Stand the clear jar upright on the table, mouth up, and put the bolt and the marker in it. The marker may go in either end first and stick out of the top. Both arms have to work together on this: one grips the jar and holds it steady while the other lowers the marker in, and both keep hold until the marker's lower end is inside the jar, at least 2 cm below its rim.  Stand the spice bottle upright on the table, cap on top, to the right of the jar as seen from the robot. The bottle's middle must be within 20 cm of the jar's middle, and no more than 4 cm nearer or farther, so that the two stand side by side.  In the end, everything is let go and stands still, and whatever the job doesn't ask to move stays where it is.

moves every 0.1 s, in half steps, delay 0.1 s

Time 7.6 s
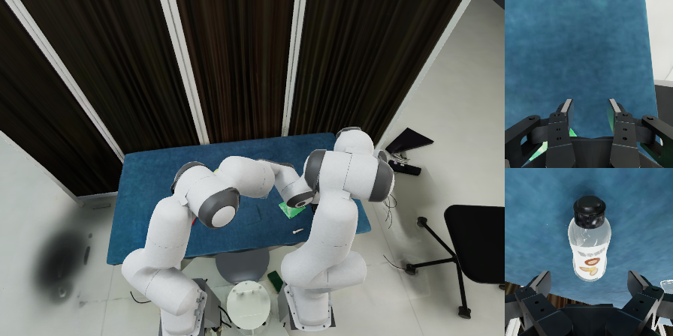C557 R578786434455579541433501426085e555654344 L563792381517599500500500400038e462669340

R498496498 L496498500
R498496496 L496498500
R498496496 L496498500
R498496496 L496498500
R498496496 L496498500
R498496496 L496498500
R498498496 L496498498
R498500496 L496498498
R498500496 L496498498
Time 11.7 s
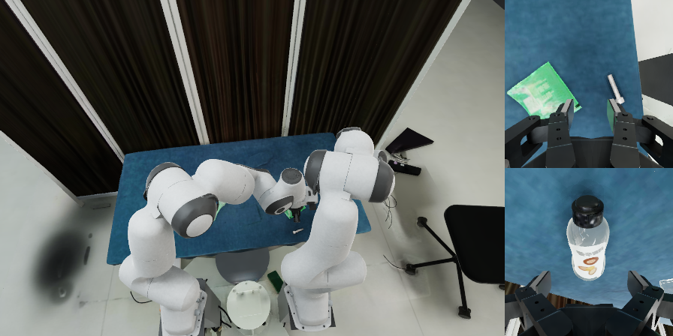C557 R578786434455579542433501426085e555654343 L541787374516599500500500400038e449655330

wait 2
R498514504 L507502495500494500500
R493528507 L511506489500490500500
R486556515 L520512476500478500500
R482584518 L530518463500468500500
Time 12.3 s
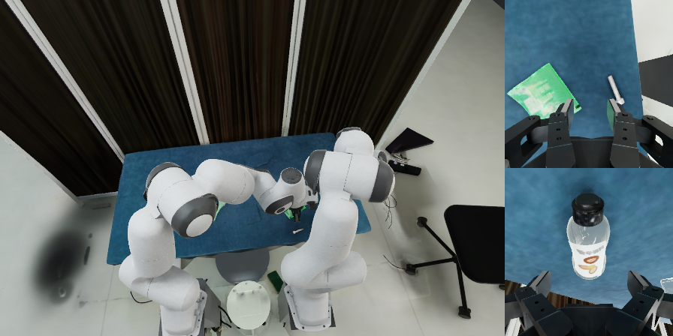C557 R577786434455579543432501426085e555655344 L541787374517599500501500400038e449655330

R484594519 L530522461500468500500
R490592521 L530538459502464502500
R495582526 L530552465502458502500
R504558524 L524566478504460502500
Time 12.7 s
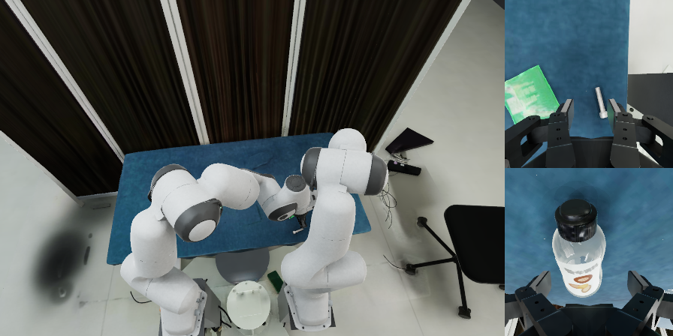C557 R573796435455579542432501426085e554658350 L546788368518598502518499402038e453656328

R508536521 L519574488502468502500
R510522517 L514572497502476502500
R511512515 L512564503502482502500
R511512513 L511554509502488502500
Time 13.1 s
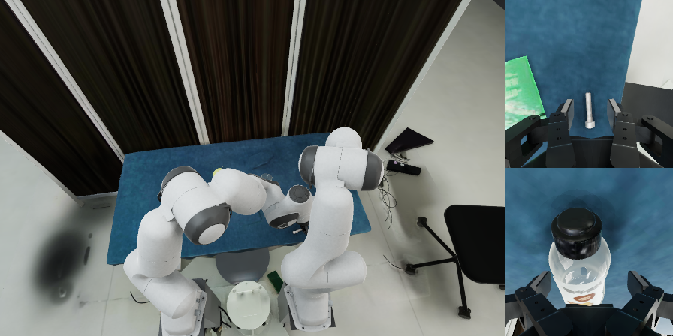C557 R573800436455579541433500426085e553661354 L547796364517598504533498406038e458658328

R509512511 L513544509504492502500
R509514509 L515538510504496502500
R505512507 L517536510504496502500
R502510504 L517532508
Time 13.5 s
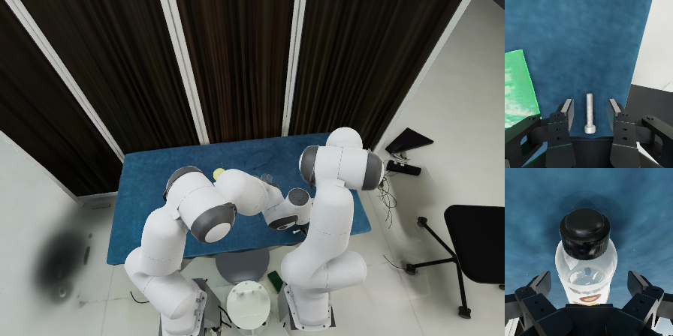C557 R574801437456579542433501426085e554662355 L547800364516599504536498407038e461661329

R500504504 L515532508
L515532508
R496496500 L513530507
R496494500 L513528507
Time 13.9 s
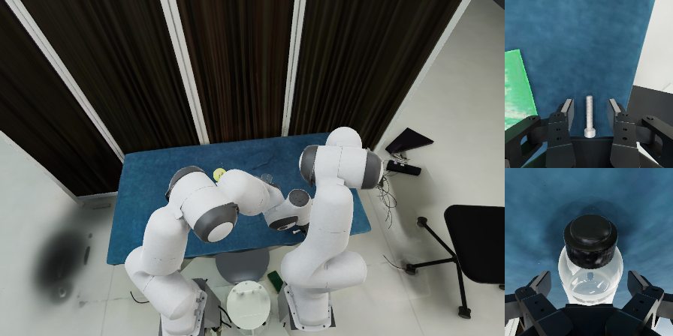C557 R574803438456580541433501426085e554663356 L547802364516599504537498407038e462662330

R496494498 L513526507
R498494498 L513522507
R498494498 L513520507
R498494498 L513520507
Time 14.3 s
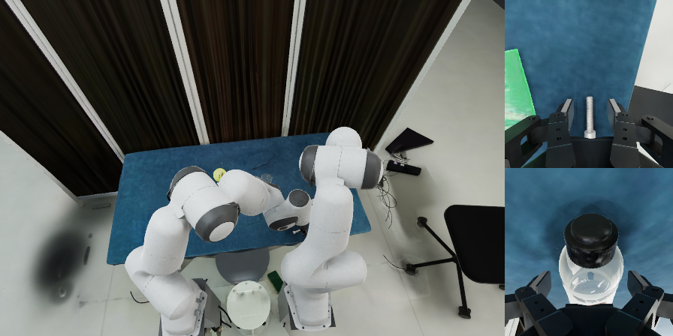C557 R574803438456580541433501426085e554663356 L548803364516599504537498407038e462662330

R498494498 L513520507
R498494498 L512518505
R498496498 L510514503
R498496498 L506508503
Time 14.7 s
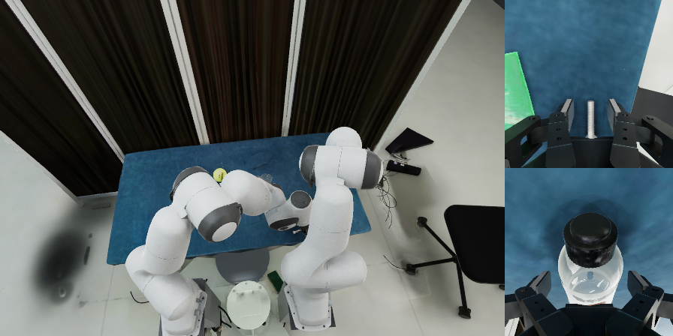C557 R574803438455579541433501426085e554663356 L549805365515599506537500407038e464664331

R500496498
R500496498 L498496502
R500496498 L496494502
R500498496 L496494500
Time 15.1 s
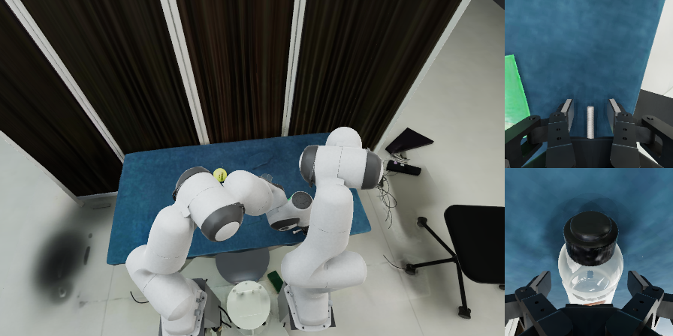C557 R574802438455579542433501426085e554663356 L550806365515599506537500407038e465665331

R500498496 L496494498
R501500494 L496494498
R499500494 L496494498
R498500496 L496494498
R498500496 L496494498
R498500496 L496494498
L494496497
L494498495
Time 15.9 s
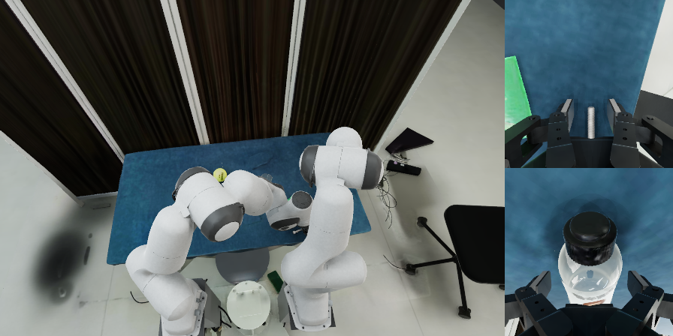C557 R574802438455579542433501426085e554663356 L550805366516599506537500407038e465665331

L492500495
L494500495
L496500498
hold
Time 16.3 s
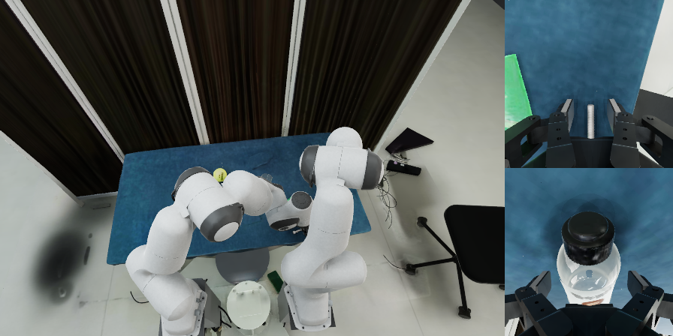C557 R574802438455579542433501426085e554663356 L549805365515599506537500407038e465664331

hold
hold
R500502500500498500460 L500500500500500500462
R500502500500498500460 L500500500500500500462
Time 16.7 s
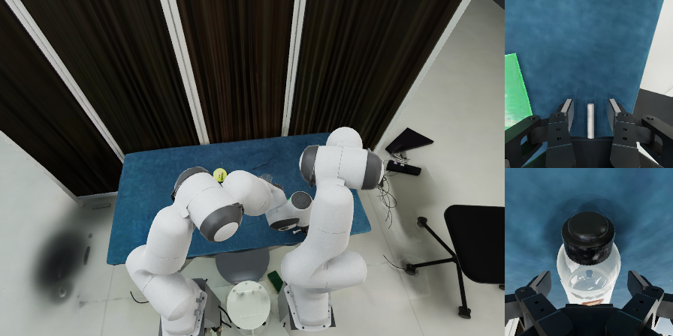C557 R574802438455579542433501426085e554663356 L549805365515599506537500407038e465664331

R500502500500498500460 L500500500500500500463
R500502500500500500460 L500500500500500500478
R500502500500500500460 L500500500500500500492
R500502500500500500460 L500500500500500500492
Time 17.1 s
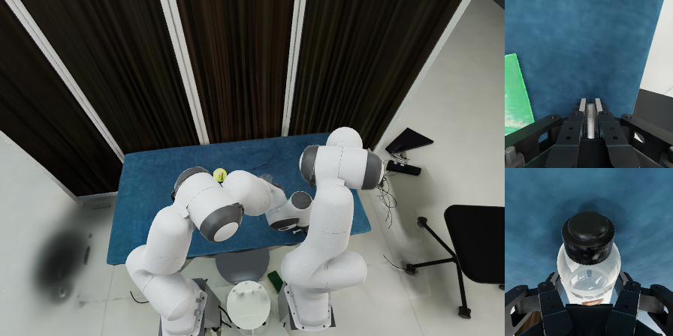C557 R574802438455579542433501426054e554663355 L549805365515599506537500407008e465664331

R500502500500500500460 L500500500500500500492
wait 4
R500494500500496500490 L500494500500502500492
R500484500498494500490 L500486500500504500493
R500464500496484496490 L496472504502514502493
R502446500495476493490 L489462505504524504493
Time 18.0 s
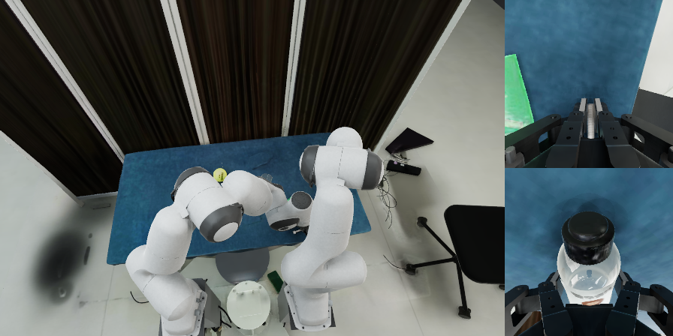C557 R574802437454579540434501425054e554662355 L550805365516599506537500407008e464664331

R502426504491468489490 L477458512505538509493
R501414508489462485490 L466458517507548511493
R501412512488460481490 L458466520509554511493
R499416512488458477490 L452474521509556511493
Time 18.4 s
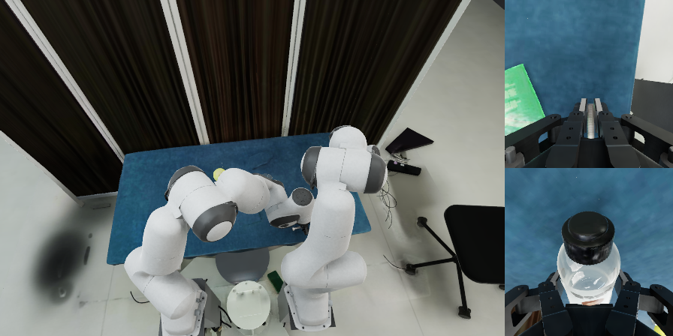C557 R574793436452583528450501413054e554659351 L548799366514599507521504402008e460661330

R499424512489458473490 L450482521507558511493
R499430510489458471490 L450488519505558513493
R501434508489460469490 L450492521505558513493
R503434508491462467490 L452492521505558511493
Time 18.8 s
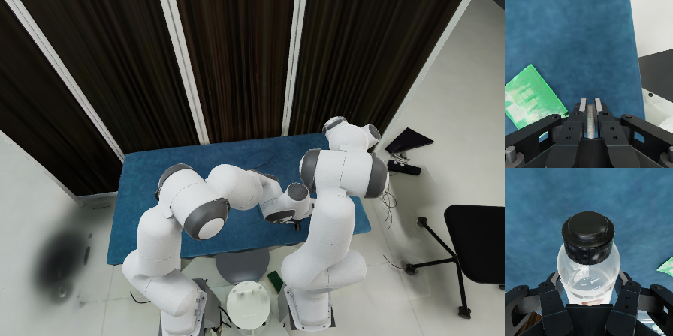C557 R574782436459590513472501404054e552655346 L541796370511599507493508401008e455658330

R505434507493462465490 L452494521505558511493
R506432505496464463490 L452494519503558510493
R508434503498464462490 L452494521503558510493
R508434499500466460490 L454494522503558510493
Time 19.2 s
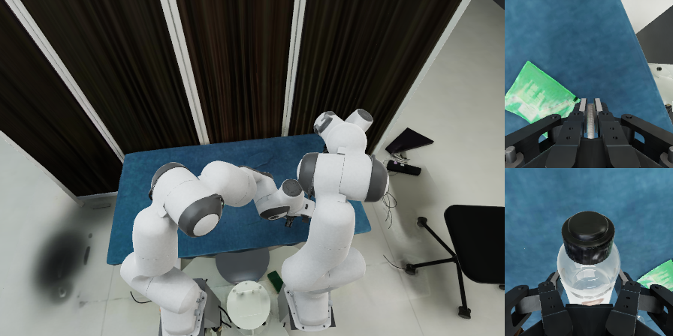C557 R575774435473596502495500400054e550652341 L535796373509599507466510407008e452657331

R509444493502468458490 L454496522503558510493
R509456487506468458490 L454496522501558510493
R510480483510468459490 L452498521501558508493
R508502481514468459490 L452498521501558508493
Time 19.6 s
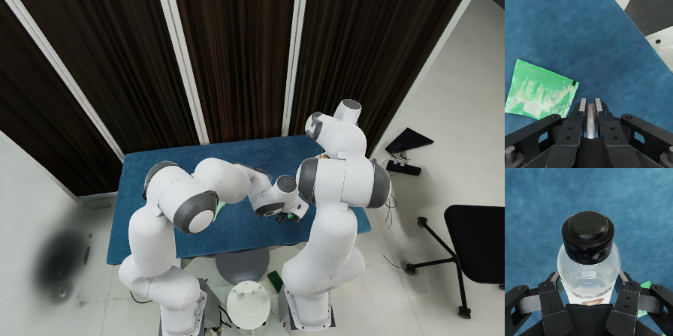C557 R577767433494600497515498401054e549649335 L528795376506600506441509420008e448656332

R506520484516470459490 L452498521501558508493
R501532488518470460490 L452498521499558508493
R497536494520470460490 L454498522499560508493
R494536499524470460490 L456498522499560508493
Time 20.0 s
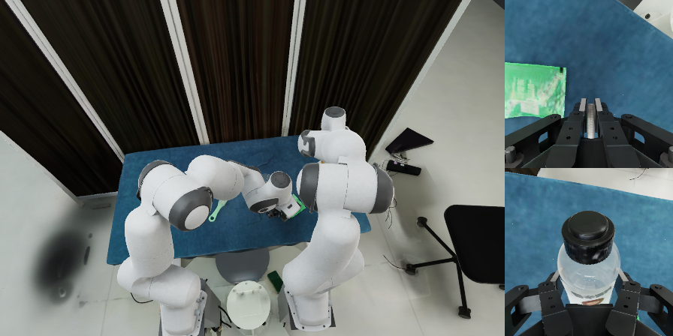C557 R580771430516599502532497405054e548648331 L522796380504600506421507439008e444655333

R491534505526470462490 L456498522499560508493
R489534507528470465490 L456500522497558506493
R487534509527470467490 L456500522497558506493
R487536513529470469490 L454500522497558506493
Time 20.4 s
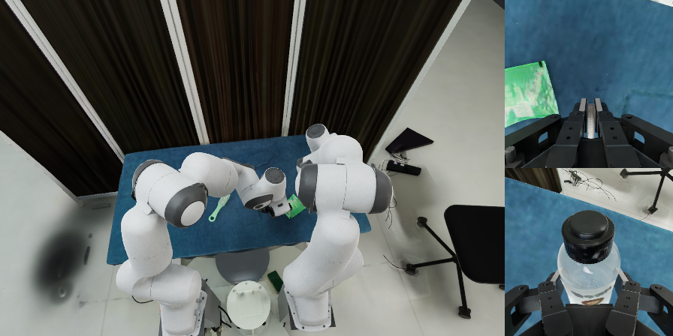C557 R581777428537592516547496412054e548648331 L515796383503600504407504464008e441655334

R486540517529470469490 L454502522497558506493
R486544521531470469490 L456502522498558504493
R486544523529474473490 L456504522496558504493
R483536524522478480490 L470504515498542504493
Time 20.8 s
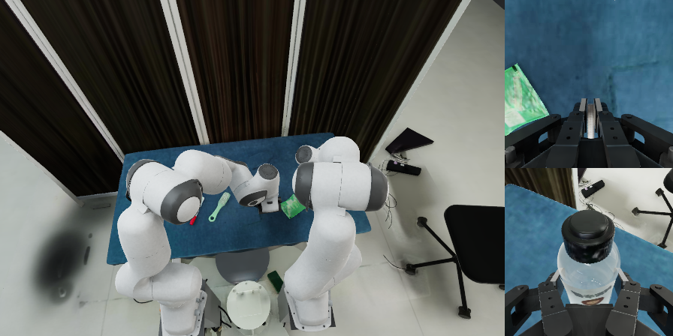C557 R581781427549580534560498420054e546649333 L508796386501600503400502491008e438655336

R485534529522480482490 L473506513496540502493
R489524533518484486490 L483506508496532502493
R493522533518486486490 L487510509496530502493
R491522531517488488490 L487514509496526502493
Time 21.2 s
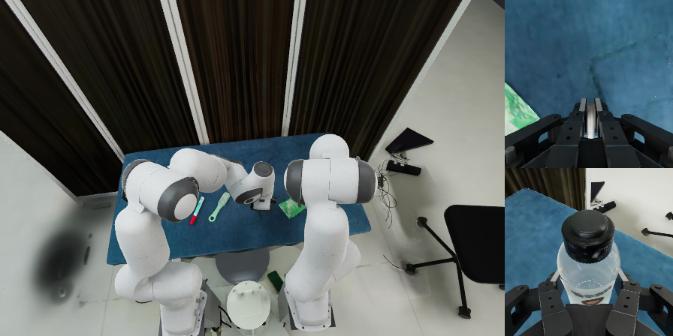C557 R581786427552572546567498426054e541651338 L504797388500600502400500509008e435655336

R489524531517490488490 L489516509496522500493
R487524529515490489490 L491520509496522500493
R487522525511494493490 L495518508494516497493
R488522521508494497490 L499522508494514497493
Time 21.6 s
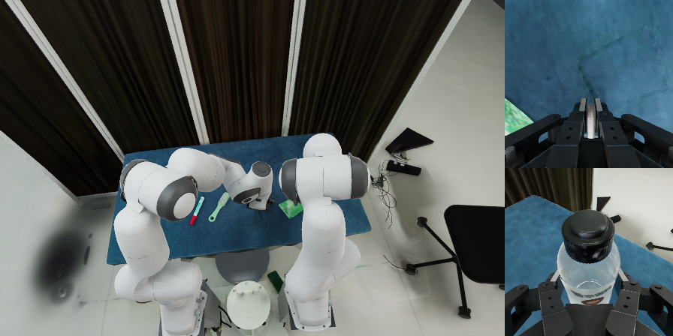C557 R581788428554565553571498430054e538653341 L501798389499600503402499518008e434655337

R490522521508494497490 L501524508494512497493
R490520521508496499490 L501526506494512497493
R490516519508496499490 L505522507494510497493
R490514519506498501490 L505518509496508496493
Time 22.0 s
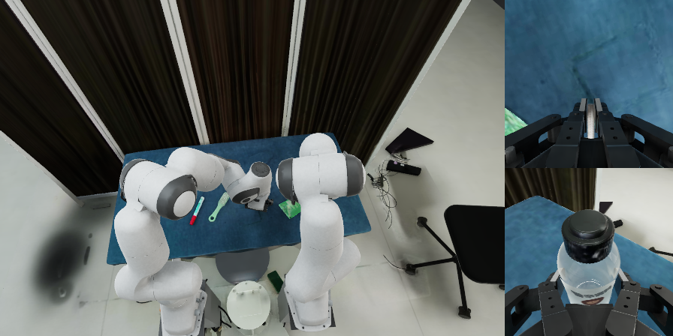C557 R581790428555562556572498431054e537654343 L500799388499600502402498522008e434655337

R490510519 L507516511496506496493
R492508519 L507514511496504496493
R492508519 L507514511496504496493
R492508517 L507512511496504496493
